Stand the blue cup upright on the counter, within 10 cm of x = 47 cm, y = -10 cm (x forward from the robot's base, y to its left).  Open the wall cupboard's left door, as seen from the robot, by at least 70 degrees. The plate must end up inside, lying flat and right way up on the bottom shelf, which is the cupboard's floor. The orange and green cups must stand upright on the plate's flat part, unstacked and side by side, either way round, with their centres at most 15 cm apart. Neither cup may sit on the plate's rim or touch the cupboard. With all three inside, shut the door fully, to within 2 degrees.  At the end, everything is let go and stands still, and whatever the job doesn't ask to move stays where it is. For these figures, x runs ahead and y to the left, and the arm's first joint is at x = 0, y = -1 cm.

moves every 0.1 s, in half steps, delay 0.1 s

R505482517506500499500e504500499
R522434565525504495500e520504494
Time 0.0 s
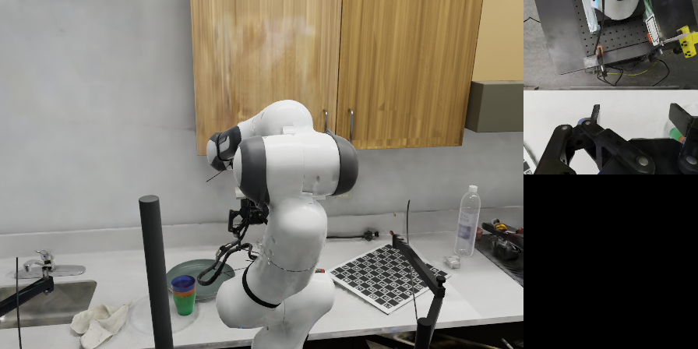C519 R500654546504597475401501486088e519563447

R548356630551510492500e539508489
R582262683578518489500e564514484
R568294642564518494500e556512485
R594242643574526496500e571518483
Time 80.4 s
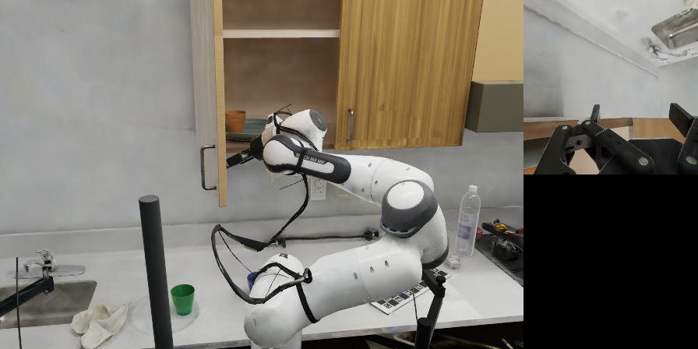C519 R479610602430550551442501419088e583603471

R473562482504494503500
R478546486504496503500
R474548487505494503500
R470550488506492501500
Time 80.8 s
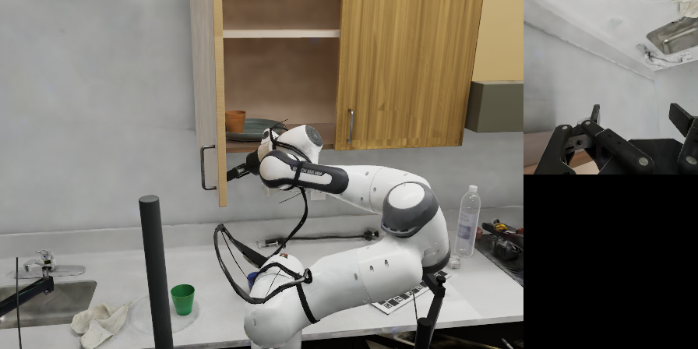C519 R476621600429551549443499418088e584604472

R463560489506490501500
R467544491506492501500
R463546493506492501500
R461550492508492502500
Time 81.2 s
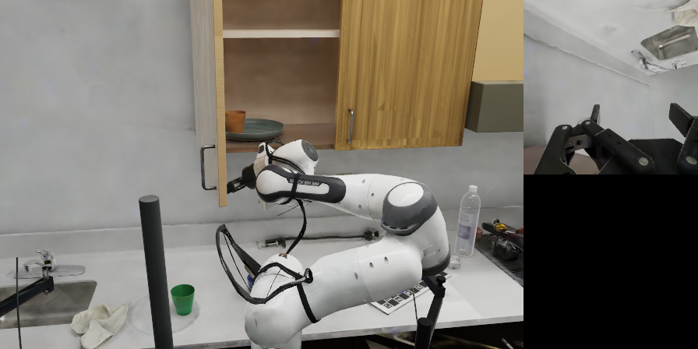C519 R471632598427551546446498416088e584606474

R459562490506490501500
R467548493506492499500
R465550493506492499500
R462554495507492497500
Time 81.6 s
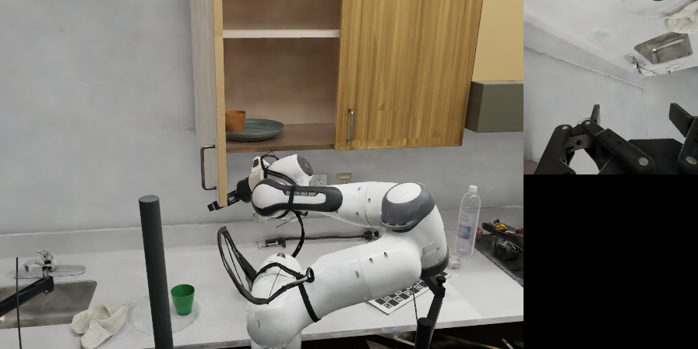C519 R466642595424550542450497413088e585608477

R459566492507492497500
R466552495507494497500
R465554493507492497500
R465558491507492497500
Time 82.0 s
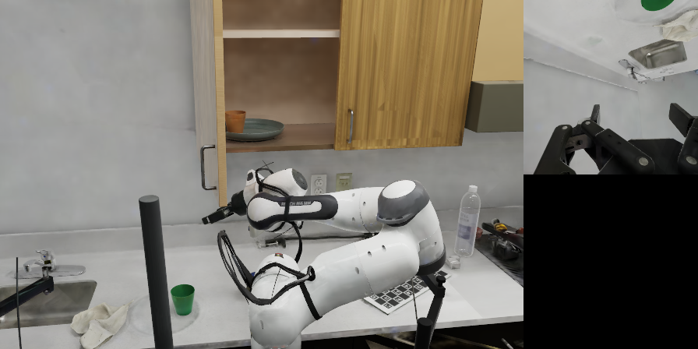C519 R462652593423550539453497412088e584608482

R462568488507490495500
R467552491507492497500
R465554491507492497500
R463558489507492497500
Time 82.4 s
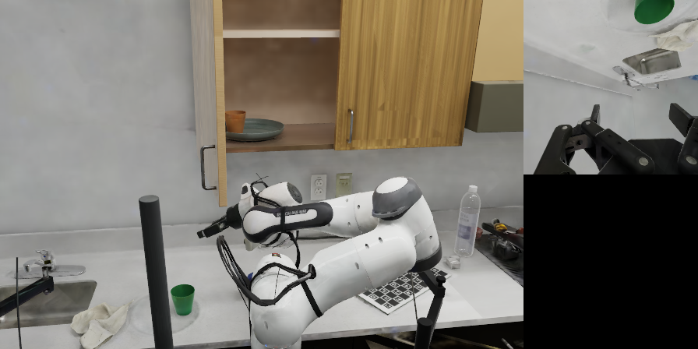C519 R457662590421550536457497410088e583609488

R460570486507492495500
R465554489507492495500
R465556489507492495500e477498555
R466560487507490495500
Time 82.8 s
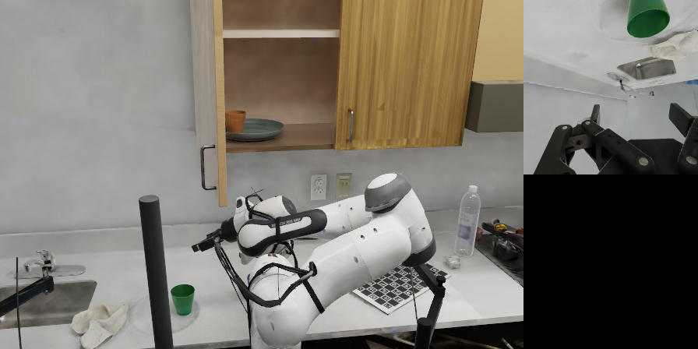C519 R453672587420551533460497408088e581609494

R464572487507490497500
R469554494504494499500
R468556496505494497500e465496562
R468562498507492495500
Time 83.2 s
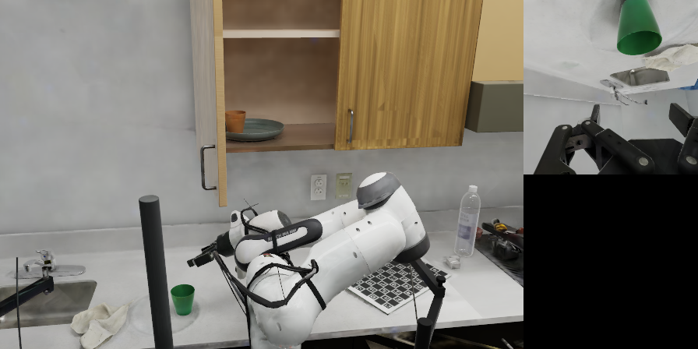C519 R449683583419551530463497407088e579610501

R468570496507492495500
R469556500507492495500
R473550503507492495500
R478542506507494495500
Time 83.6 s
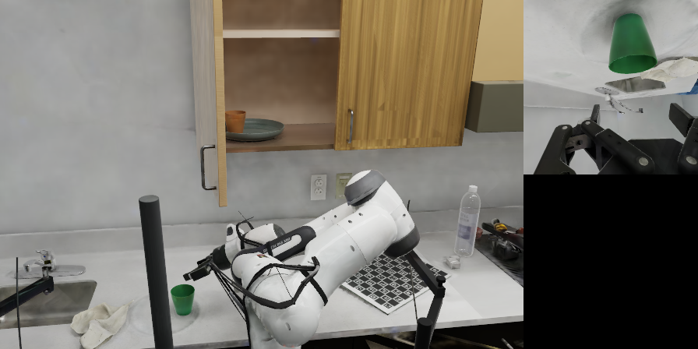C519 R445693580419551528466497406088e574611509

R484538507507494497500
R484534507507494497500
R484526507509496498500e477508532
R484518507508496500500
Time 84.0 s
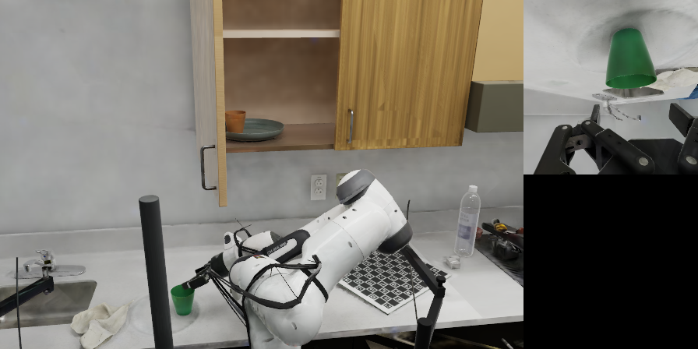C519 R444700580419553527467498406088e571612514

R483514505506496499500
R480512498506494501500
R482512498504496503500
R482512498504496503500e484514527
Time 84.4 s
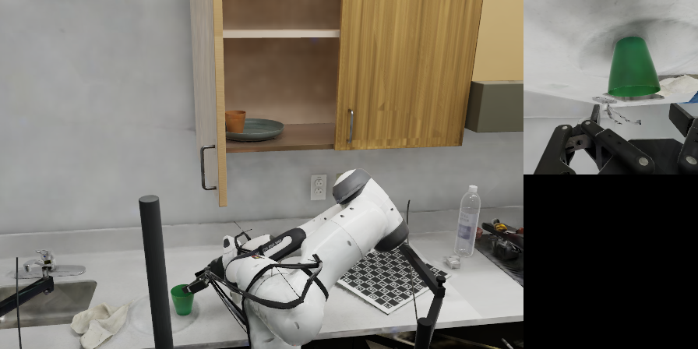C519 R444704580420553527468500405088e570613516

R480506500503496505500e485514526
R479500504
R482498511
R481494515
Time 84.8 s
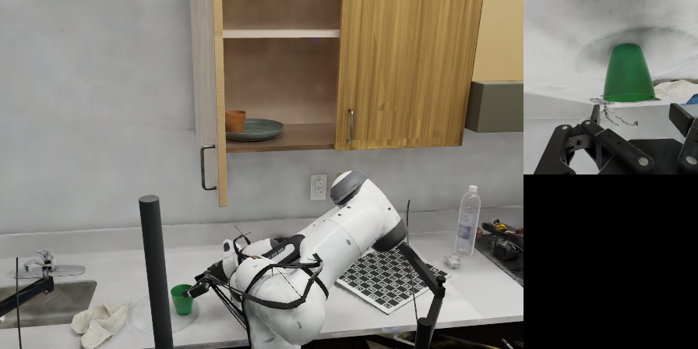C519 R444706578419553526469501405088e569613518

R479492512
R480492510
R482494509
R489496506
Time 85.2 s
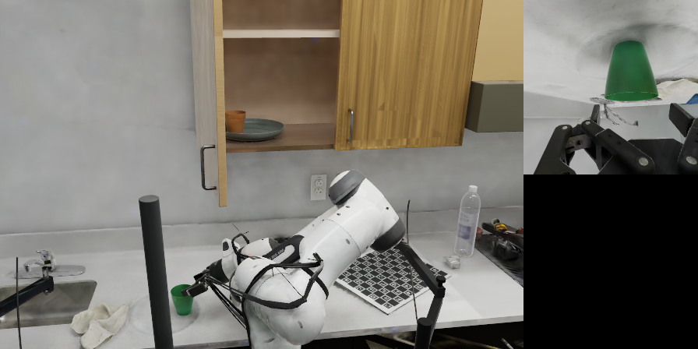C519 R443705579419553526470501405088e568614519

R493498503
hold
hold
hold
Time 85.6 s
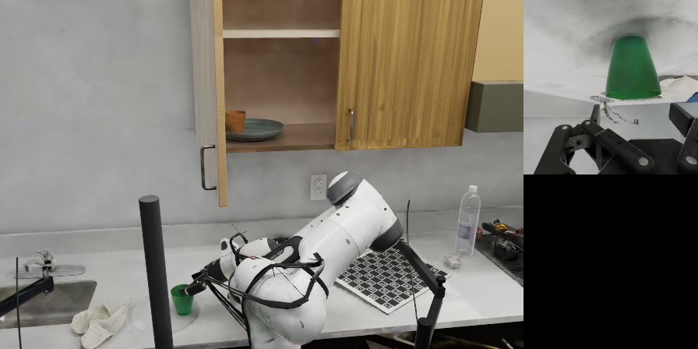C519 R441705580419552526470501405088e567615520

hold
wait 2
R500518500e483494515
R496536501e472502529
R491542504
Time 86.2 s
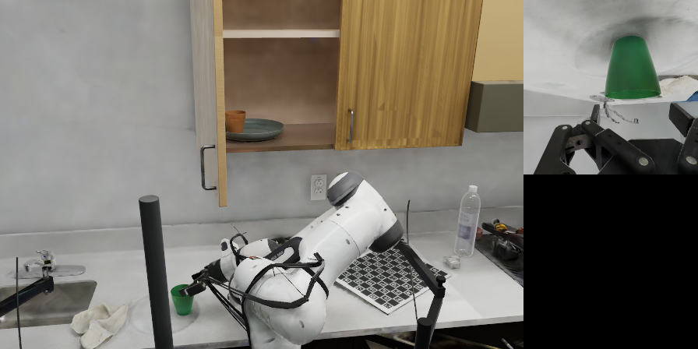C519 R442706580418551526470501405088e567615521

R482538507
R467522514
R455510520
R464506519
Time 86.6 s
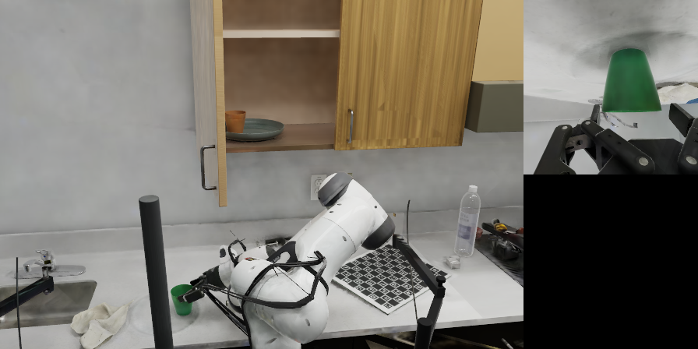C519 R439711580418551526470500405088e562616526

R478504516
R495504513
R508504510501504496500
R511502508501504496500
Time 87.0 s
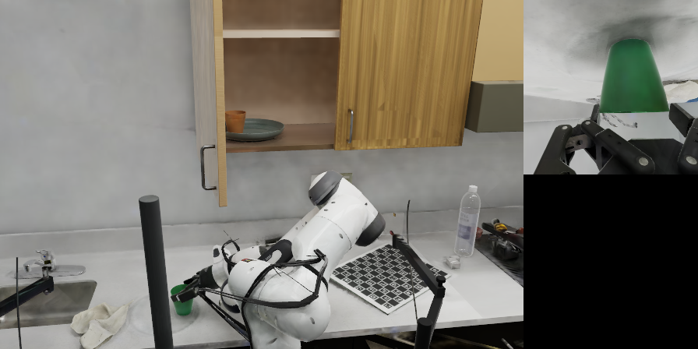C519 R435711581417550525471500404088e558617530

R509502506e501488494
R506500501501500494460e504488493
R505498497501498494460
R502494490501498496460
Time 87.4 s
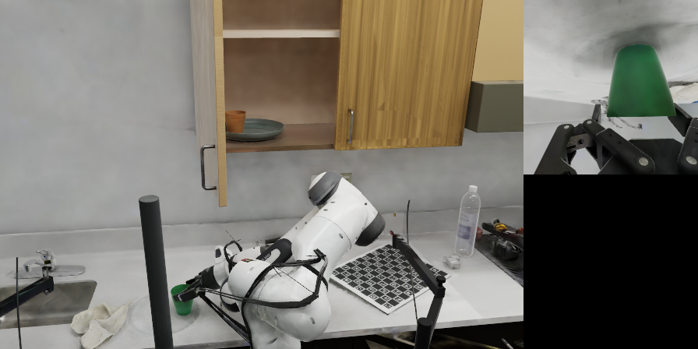C519 R436712583418551528468500405082e558616530

R504494491501498496460
R506478489500498498460
R506460489500498500460
R508438491
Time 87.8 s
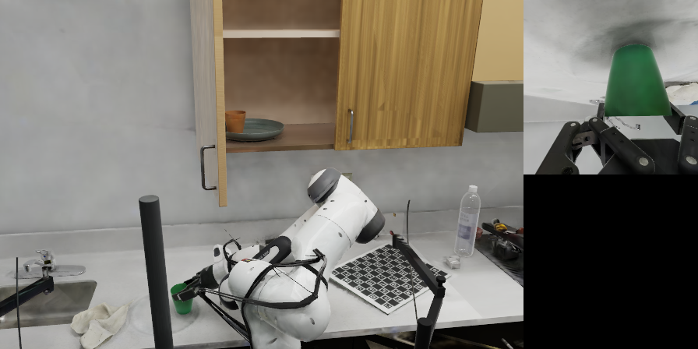C519 R436710582419552527469501405077e558614529

R509422494
R509440496
R509464498
R507486497
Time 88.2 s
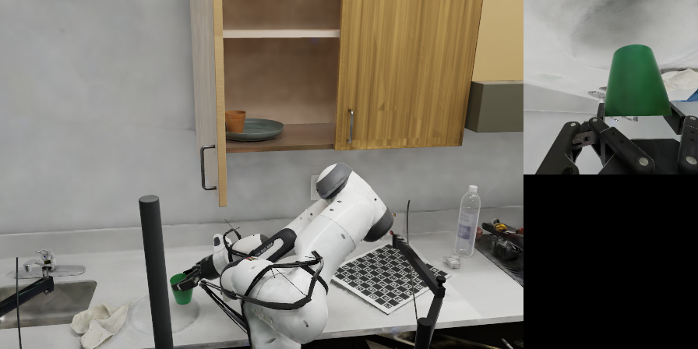C519 R436701581418551527470503405077e562610523

R502496498
R500496502
R499496504
R499496504
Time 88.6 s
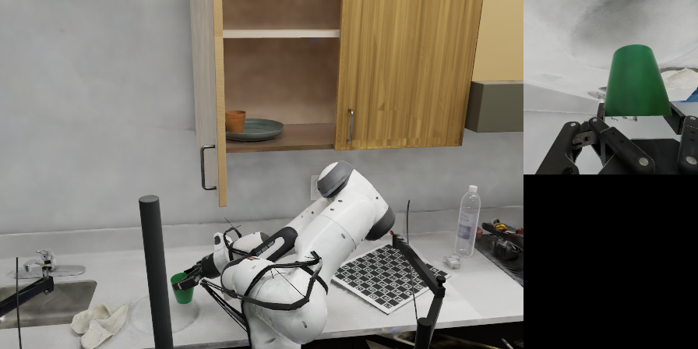C519 R437700580419552526470502405077e562608522

R501496506
R501498506
R500498508
R498500508
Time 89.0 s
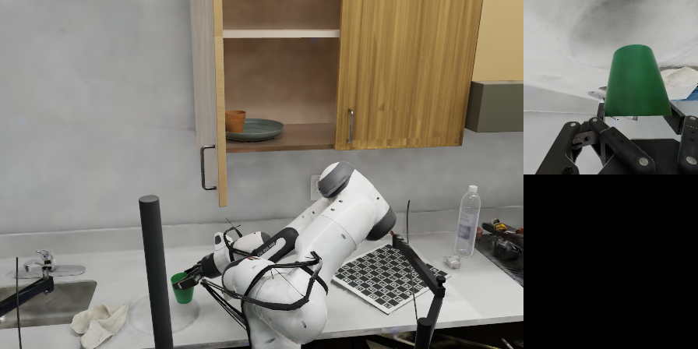C519 R437700580419552526470501405077e562608522

R497500505
R495500503
R494500499
R494500499
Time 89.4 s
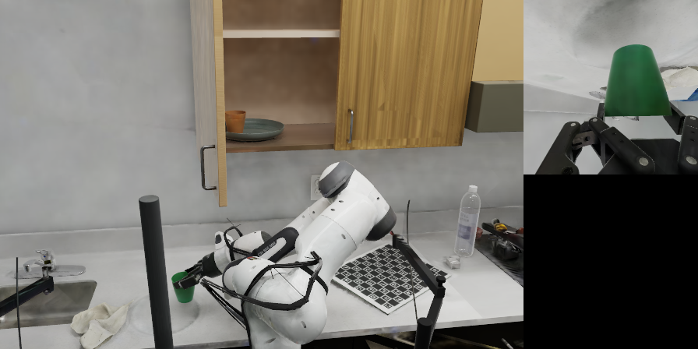C519 R437699581419552527469501405077e563608521

R494500499
R512456511500504500490
R532414523500506500490
R553376533500510500490e589498389
R572358537500512500490
R578356530500512502490
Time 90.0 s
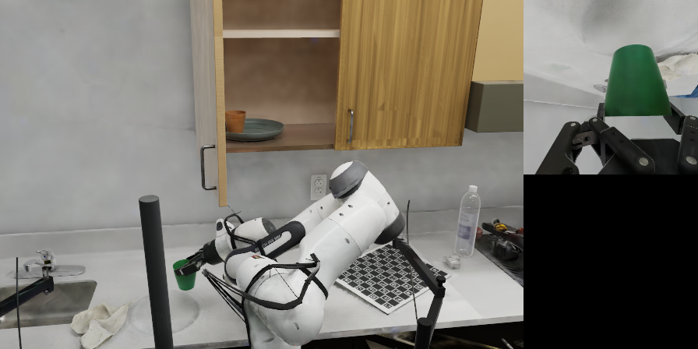C519 R440687586420552529467502406077e569608514

R570358518499512504490
R559358510497510505490e565526388
R552360506495510505490
R550362504495508505490
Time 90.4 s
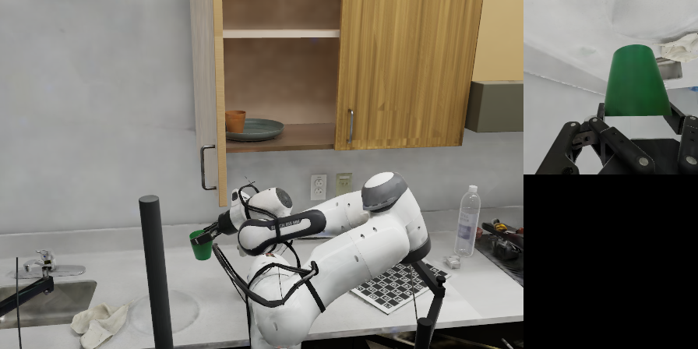C519 R453665593423553537459504409077e581609495

R550364504495510503490
R554368507495510503490
R555368511495512503490
R555370511493514503490
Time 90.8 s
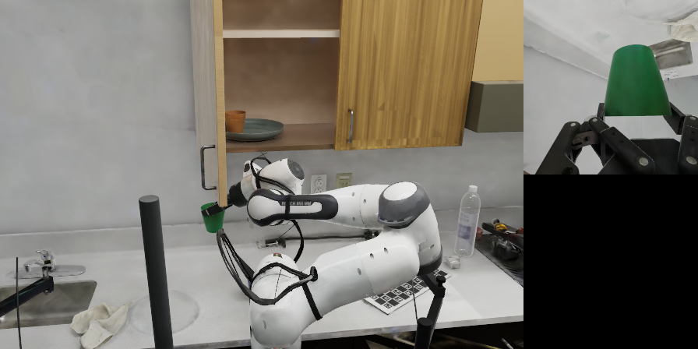C519 R463642597426552543452504412077e585610483

R553372510493514503490
R551372510494514501490
R549374510494514501490
R545374509494514501490
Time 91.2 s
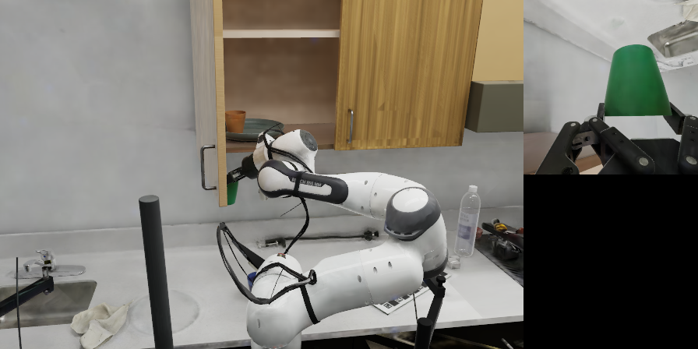C519 R474620601430550550443503418077e585609475

R543374509494514499490
R537372511494514499490
R533372517492512498490
R527374528493512496490
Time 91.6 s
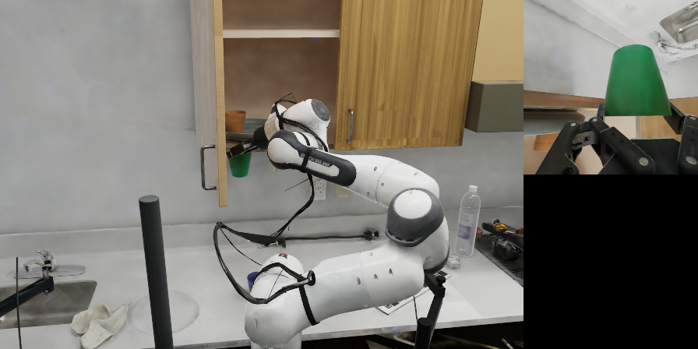C519 R485598603434549557436502423077e584606471

R523376539493514495490
R515380560493516495490
R508382575491520494490
R499408589491520492490
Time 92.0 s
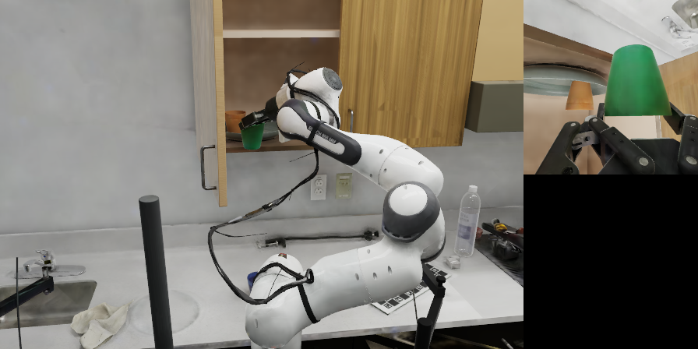C519 R495577608439548563429501430077e581600472

R491432596491520492490
R489452598493520493490
R484476582493514493490
R485490587493516493490
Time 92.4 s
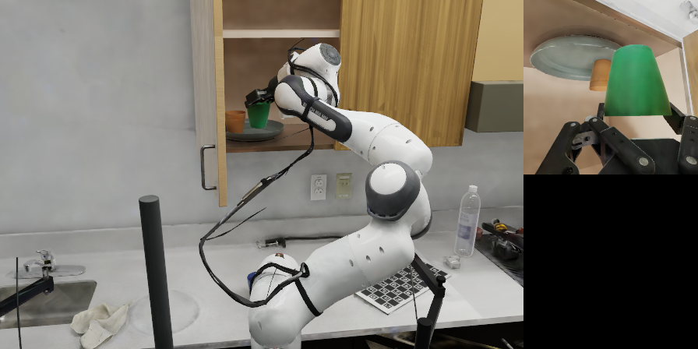C519 R499564619446548569422500438077e574591478

R486498593493518493490
R490502604495520495490
R482502590497518493490
R482506592499518494490
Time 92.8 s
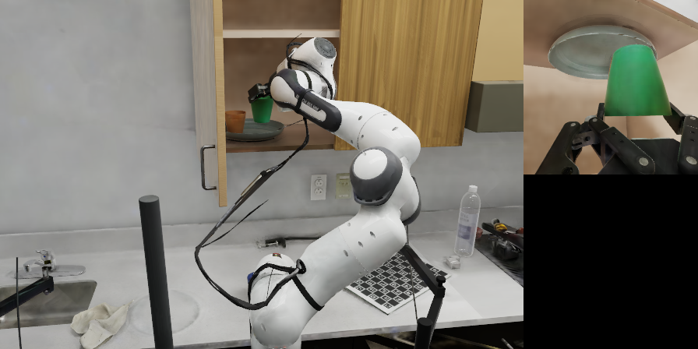C519 R502563630452551572416499445077e568586484

R485510597499520494490
R489514606499522494490
R487512589501520494490
R485514589502520492490
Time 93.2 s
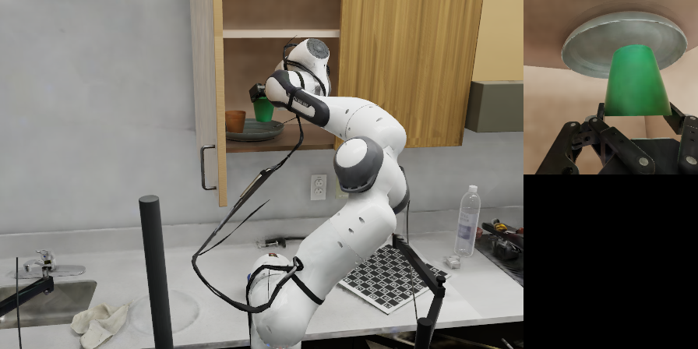C519 R504566642459551575412498453077e562582490

R487516589502520492490
R491522598502522492490
R488516581504518493490
R485522575504516491490
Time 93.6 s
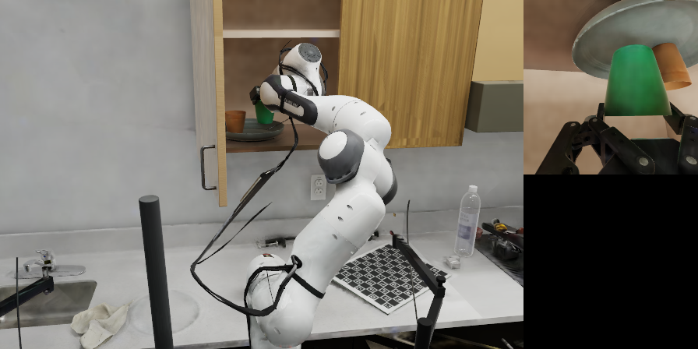C519 R506570654466552578408497461077e556580497

R488524563504516491490
R489528557504514493490
R486524550505512493490
R486518542505510493490
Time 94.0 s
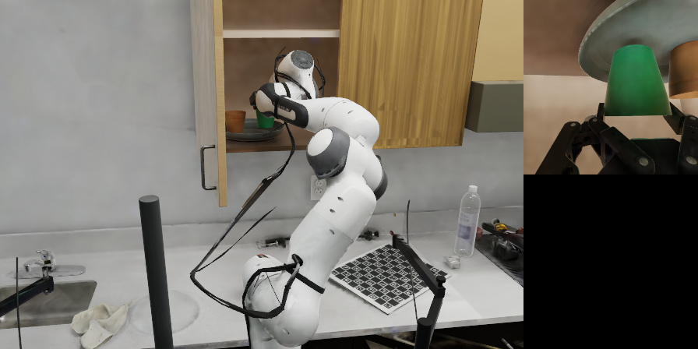C519 R507576663471553580405497468077e552580503

R484508531505508493490
R482506517505504493490
R482502507505502493490
R482504500504502493490
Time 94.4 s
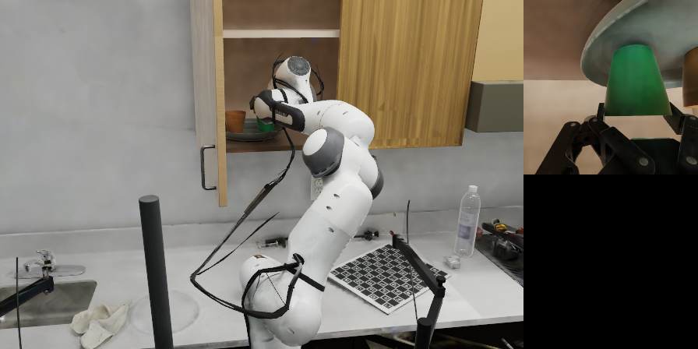C519 R507580668474553581405498470077e550581506

R480510496504502493490
R481514494504502493490
R479520492504502493490
R481518492504502493490
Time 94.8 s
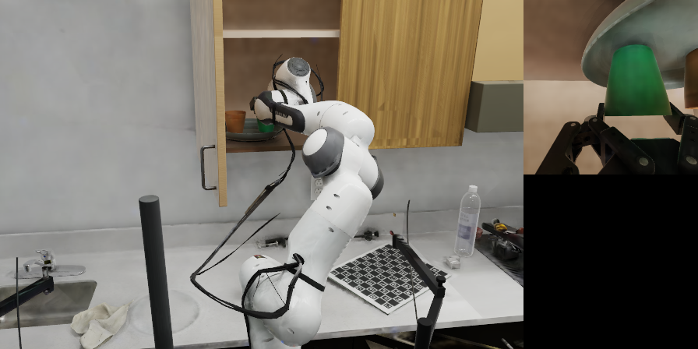C519 R507580668474552581404498471077e550581506

R483514493504502493490
R483508493504502493490
R483506493504502493490
R481506492502500492490
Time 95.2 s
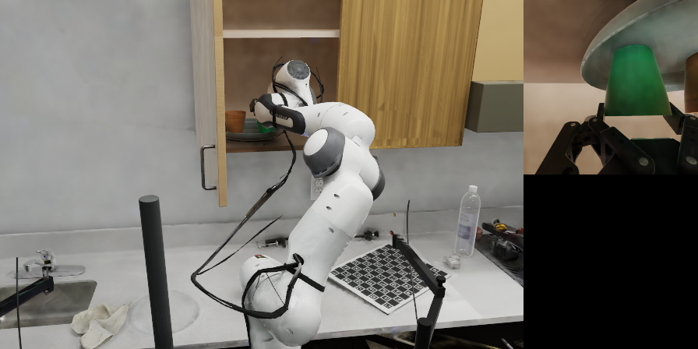C519 R507582668474552581404497471077e551581506

R481506494502500492490
R483504495502500492490
R489504496
R493504496
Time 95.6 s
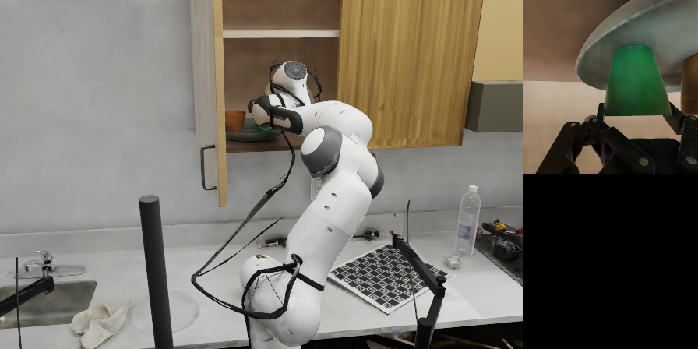C519 R505582667475552582404500471077e549580505

R498504498
R500504498
R500504500
R500504500
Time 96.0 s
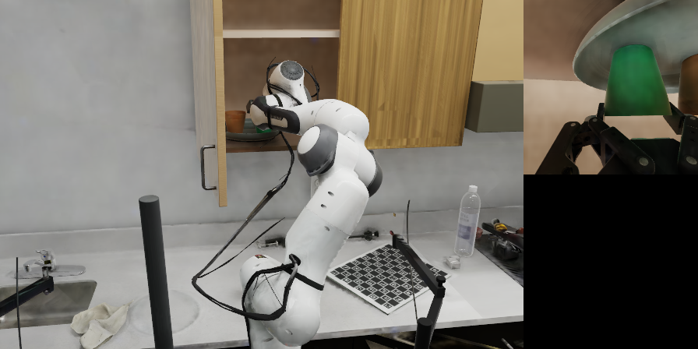C519 R505582667477552582404502472077e548579504

R500504500
hold
hold
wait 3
R498502500500498500514
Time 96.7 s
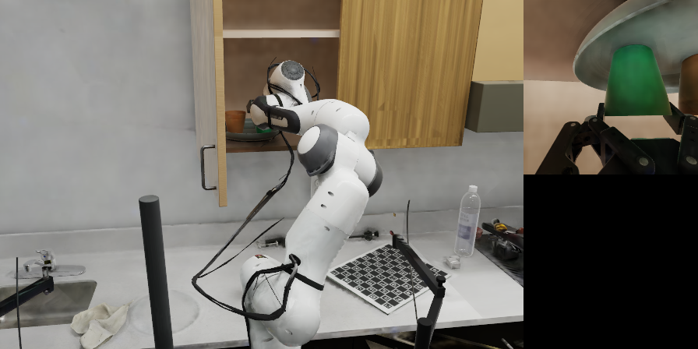C519 R505582667476552582404501472077e548579504

R498502500500498500512
R498502500500498500512
R500496502500500500506
R504454493
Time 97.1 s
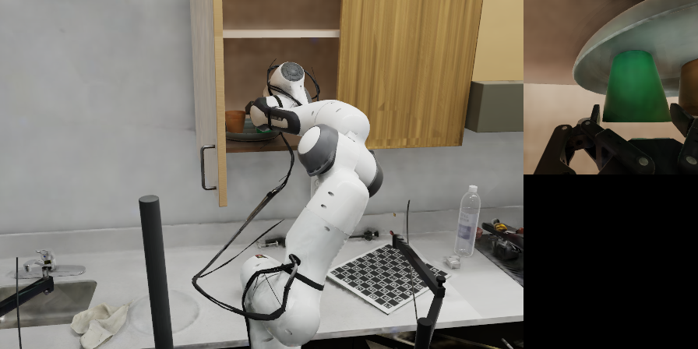C519 R505584666476553582404501471089e548578504

R505416483
R513394456
R521386435
R524408431
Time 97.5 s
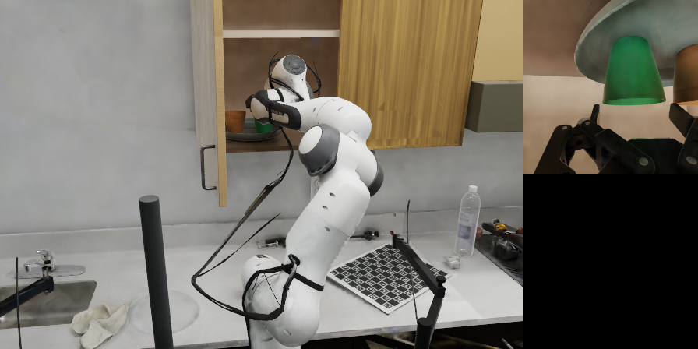C519 R506576664475552582404500471089e549578502

R522436441
R513464454
R503482464
R500488469
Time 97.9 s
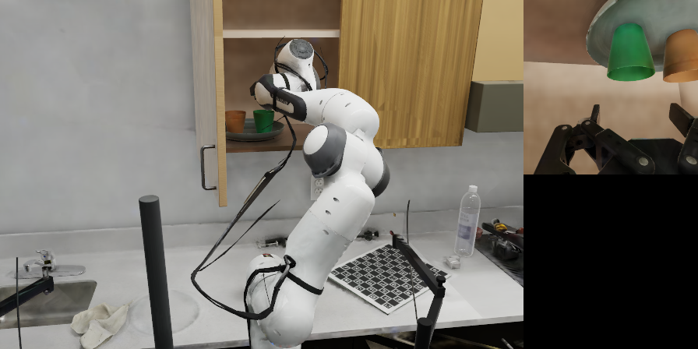C519 R509565656475551582404500471089e550576495

R501488474
R501486474
R503486474
R503484474
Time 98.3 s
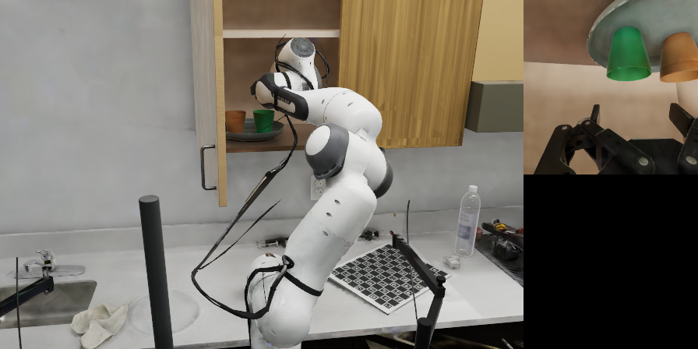C519 R510564653476551582404501471089e551575493

R500488480
R499490485
R496492489
R496494491
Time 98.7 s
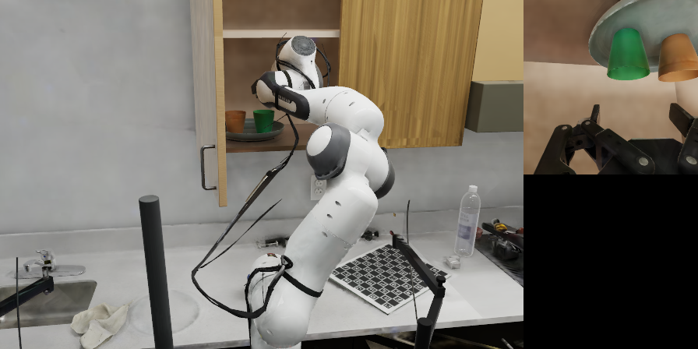C519 R511563651476551582404501471089e551574491

R496492491
R498492491
R499492494
R501496496
